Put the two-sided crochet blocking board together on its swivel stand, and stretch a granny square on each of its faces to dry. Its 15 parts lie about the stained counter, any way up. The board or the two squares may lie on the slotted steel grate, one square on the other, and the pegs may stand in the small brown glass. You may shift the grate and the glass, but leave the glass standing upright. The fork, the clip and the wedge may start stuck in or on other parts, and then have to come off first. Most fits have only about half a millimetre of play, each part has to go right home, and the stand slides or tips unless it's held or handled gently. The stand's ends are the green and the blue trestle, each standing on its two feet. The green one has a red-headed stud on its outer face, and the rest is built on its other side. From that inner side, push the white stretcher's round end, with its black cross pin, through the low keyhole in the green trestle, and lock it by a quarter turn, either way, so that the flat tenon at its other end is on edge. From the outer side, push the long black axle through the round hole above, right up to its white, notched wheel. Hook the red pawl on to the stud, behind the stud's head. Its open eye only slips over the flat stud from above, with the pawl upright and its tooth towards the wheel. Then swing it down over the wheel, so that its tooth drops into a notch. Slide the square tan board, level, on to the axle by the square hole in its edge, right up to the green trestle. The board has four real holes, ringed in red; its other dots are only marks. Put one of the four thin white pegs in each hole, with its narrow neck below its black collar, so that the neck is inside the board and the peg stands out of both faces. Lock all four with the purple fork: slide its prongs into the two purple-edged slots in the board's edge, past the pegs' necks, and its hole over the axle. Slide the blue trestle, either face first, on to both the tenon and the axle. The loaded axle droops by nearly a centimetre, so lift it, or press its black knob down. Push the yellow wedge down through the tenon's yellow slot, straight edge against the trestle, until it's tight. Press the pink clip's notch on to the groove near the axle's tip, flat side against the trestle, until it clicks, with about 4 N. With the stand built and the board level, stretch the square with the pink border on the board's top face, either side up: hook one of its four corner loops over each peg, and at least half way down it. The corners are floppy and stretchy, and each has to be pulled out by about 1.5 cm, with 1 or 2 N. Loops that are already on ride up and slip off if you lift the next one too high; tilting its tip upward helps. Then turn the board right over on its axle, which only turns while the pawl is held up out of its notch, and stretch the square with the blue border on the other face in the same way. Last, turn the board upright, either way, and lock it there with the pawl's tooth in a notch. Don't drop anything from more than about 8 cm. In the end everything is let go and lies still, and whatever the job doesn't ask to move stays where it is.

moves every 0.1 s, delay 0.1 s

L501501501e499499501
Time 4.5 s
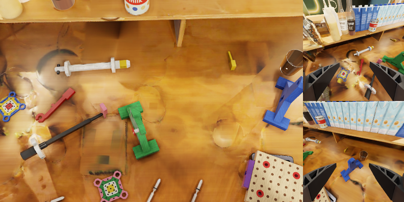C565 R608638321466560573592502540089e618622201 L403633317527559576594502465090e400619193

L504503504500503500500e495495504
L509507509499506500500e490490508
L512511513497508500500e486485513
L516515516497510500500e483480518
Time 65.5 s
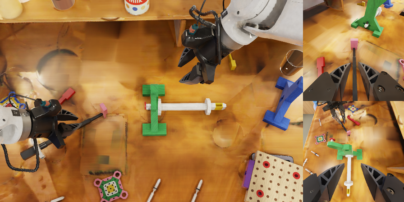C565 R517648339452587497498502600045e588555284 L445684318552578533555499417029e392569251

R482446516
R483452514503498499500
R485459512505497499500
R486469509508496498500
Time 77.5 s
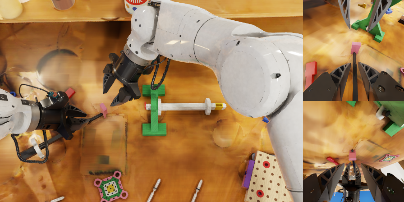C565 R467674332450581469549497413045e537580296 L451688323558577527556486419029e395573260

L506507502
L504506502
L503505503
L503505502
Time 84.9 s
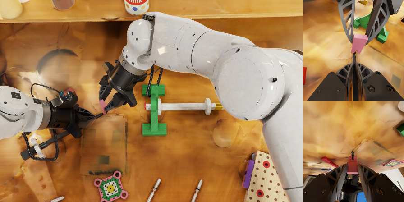C565 R463681329448579468555502416025e538588297 L454693324558577525556484419020e398576266

hold
hold
L501498501
L501498501
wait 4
R501484500 L492488497
R502468501 L482477493
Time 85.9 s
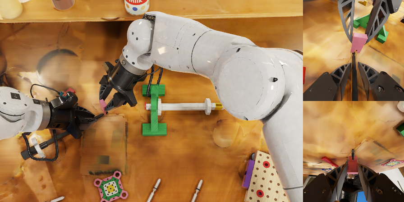C565 R463679329448579468555502416025e539587297 L454692324559577525556483419028e398576264

R507454505 L475470489500500502515
R513450505 L473467488500500503515
R511463505 L481474492501500503509
R506479503 L488484497501500503500
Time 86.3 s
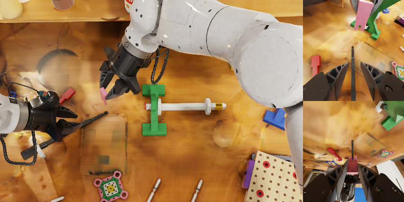C565 R466662330448579468555502416025e543575297 L445682319557579523556484419042e393570254

R505488499 L491491494
R505486501 L490492493500500502500
R504486502 L490493492500500503500
R504486502 L491492493
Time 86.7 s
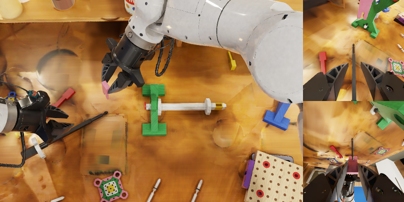C565 R468656331448579468555502416025e545570296 L440678316554581524557486419042e392567248

R504486501 L491492493500500503500
R504486501 L490493493499500503500
R504487502 L490495493500501503500
R505487502 L488498492500501503500
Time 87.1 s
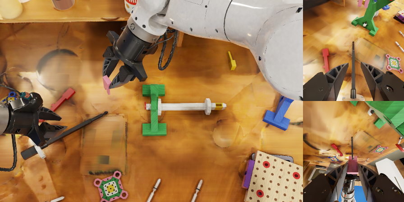C565 R470650331448579468555502416025e547567295 L436676314551583523557488419042e392564244

R505486502 L488499491500500503500
R504486502 L488499491
R504486502 L488499491499501503500
R504486501 L488499491499501503500
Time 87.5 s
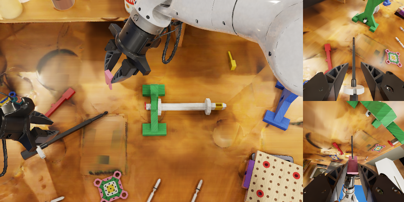C565 R472645332448579468555502416025e548564294 L431675310548584523557489419042e392561241

R504486501e499490496 L488499491500501503500
R504487501e499491496 L488500490499500503500
R506489502 L488499491
R506488502 L488499491500501502500
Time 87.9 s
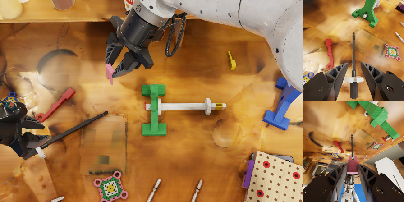C565 R473639333448579468555502416025e549560293 L427675307545586522557491418042e393558240

R505486503 L487500490500501503500
R504486502500500501490 L487500490499500503500
R504486503 L488500491499500503500
R505486502 L488500491499500503500
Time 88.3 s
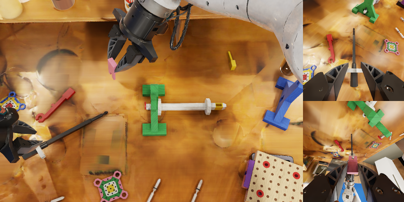C565 R475633333448579468555502416025e550558292 L421675303543588522557492418042e394556238

R504486503 L488500490500501503500
R504486503 L487500490500501503500
R504487502 L487501490499500503500
R504488502499501501490 L487502491499500504500
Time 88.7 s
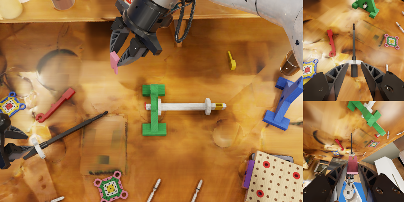C565 R477628334448579467555502416025e552556291 L417675300540589521557494418042e396553238

R504489502 L488503491499501504500
R504489502 L488503490499501503500
R503488502500501500490 L487503490500500503500
R503489502 L486502491500500504500
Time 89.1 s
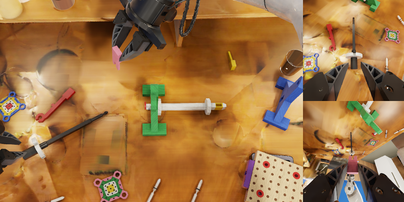C565 R479624334447578467554501416025e553555291 L412676296536591520556496418042e397551237

R504489502500502500490 L488502491499500504500
R504489501 L488502491499500504500
R505488500498502501490 L493502494
R506488499496504502490 L498500497
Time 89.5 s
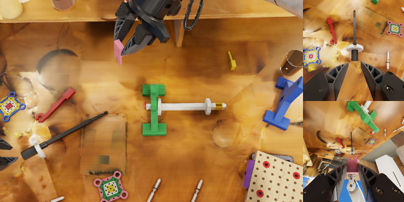C565 R480619334446578468552501415025e555552290 L407677293531593519557498418042e398550237

R507487500496505502490
R506489499497504501490
R506492496494507502490
R507493493490511503490
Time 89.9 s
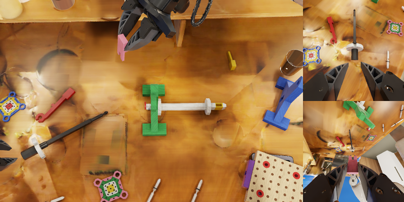C565 R483614334442574467546496411025e559551288 L407677293531593519557498418042e398549237

R509497492489514504490
R510500492488514504490
R511502491487514503490
R510502491488515503490
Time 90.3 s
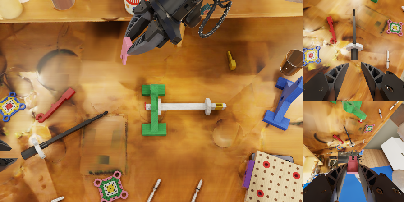C565 R485612331431565468529483406025e568548286 L407677293531593519557498418042e398549237

R509501490488515504490
R509501490487514504490
R510501491487514503490
R509501492488514502490
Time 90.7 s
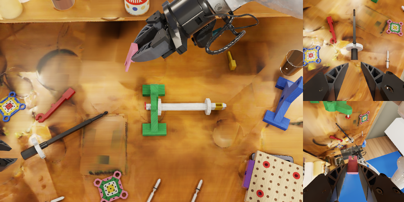C565 R488612327421555473510467406025e577546282 L407677293531593519557498418042e398549237

R506501494493508501490
R506502494493507501490
R506501495491509501490
R507502494491509501490
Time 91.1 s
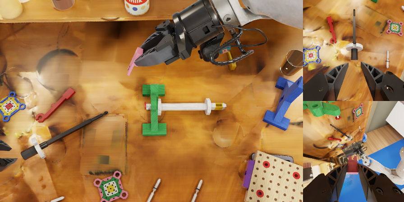C565 R490612325417550477498456410025e583545279 L407677293531593519557498418042e398549237

R506501495492508500490
R506502495492507499490e504494492
R505502496493507499490e503494493
R505503496494506499490
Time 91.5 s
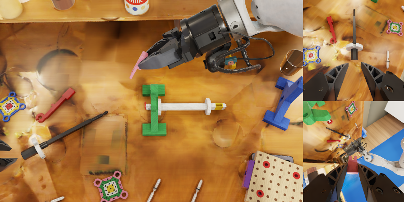C565 R492612323414547481488445417025e587544276 L407677293531593519557498418042e398549237

R504502496494506500490
R504501497494506500490
R504501496494505499490
R505502497494505499490
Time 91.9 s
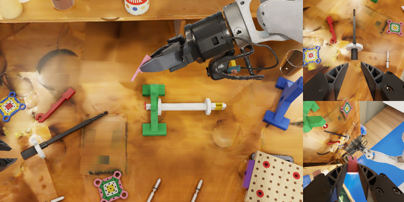C565 R494612321413546484481438424025e589543274 L407677293531593519557498418042e398549237

R505502497494505500490
R503502498497503500490
R503501498497503499490
R503501498495505499490
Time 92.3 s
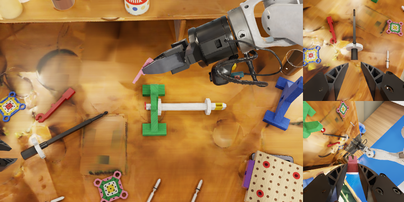C565 R495612320412545486477433429025e591543272 L407677293531593519557498418042e398549237

R504502497494506500490
R504502496494505500490
R505502496494505499490
R503501498497503499490
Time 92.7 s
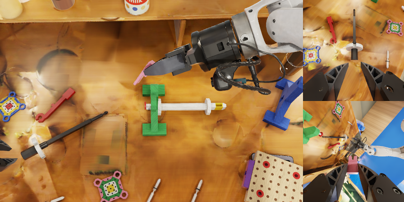C565 R496612319411544489472428437025e592542270 L407677293531593519557498418042e398549237

R502502500
R501502501
R501502501
R501502501
R501502501
R501502501
hold
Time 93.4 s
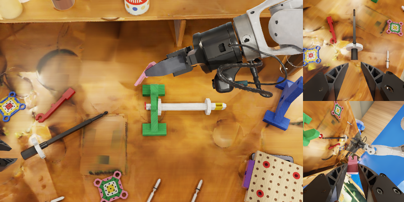C565 R496612318411544489471427438025e593541269 L407677293531593519557498418042e398549237

R503501497494506500490
R506501493487511500490
R507503489485512500490
R506506490485512499490
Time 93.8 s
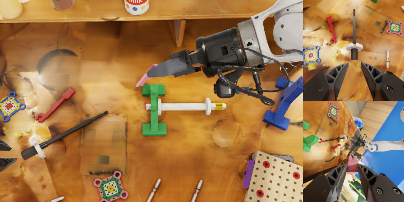C565 R498613317410543494465420451025e594541267 L407677293531593519557498418042e398549237

R503509490486510499490
R502511491487508500490
R501511493489507500490
R500512494491506500490
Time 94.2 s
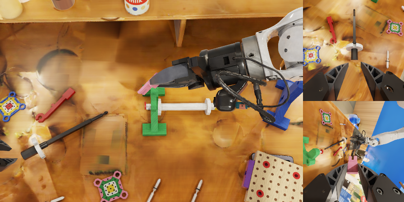C565 R499616315410543498459414470025e595539264 L407677293531593519557498418042e398549237

R499513494491505500490
R499515494490505500490
R499513494491504500490
R499513494492504499490
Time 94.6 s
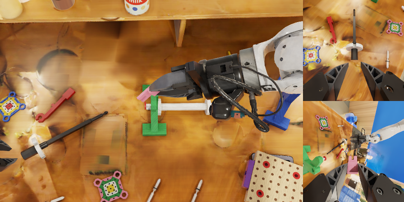C565 R499621313410543500458410487025e594540266 L407677293531593519557498418042e398549237

R499514495491504499490
R498515494491504500490
R499514495491505500490
R499514494491505500490
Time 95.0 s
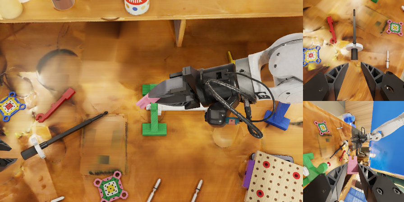C565 R499627311410543501457410501025e593541268 L407677293531593519557498418042e398549237

R499514494491504500490
R498515494491505500490
R498514495491505500490
R499514494491504500490
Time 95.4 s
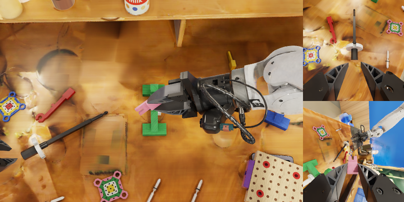C565 R498632310410543503458411515025e592542271 L407677293531593519557498418042e398549237

R499514494491504500490
R499515494491505500490
R499514494491504500490
R499514494491504499490
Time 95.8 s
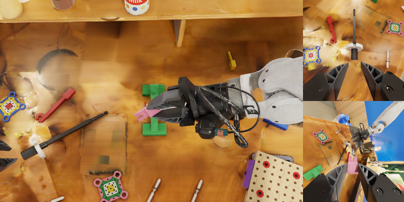C565 R498638308410543503459413529025e590545274 L407677293531593519557498418042e398549237

R498514495491505499490
R498514494491505500490e502510508
R498514494491504500490e503511507
R498512495491504501490
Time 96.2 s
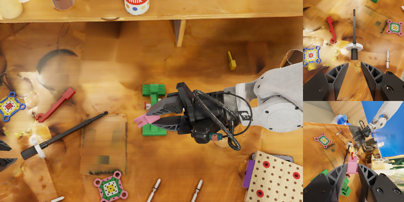C565 R498644307411545504461418542025e590547277 L407677293531593519557498418042e398549237

R498512495491505501490
R498513496491505500490
R498513495492504500490
R497512495492504500490
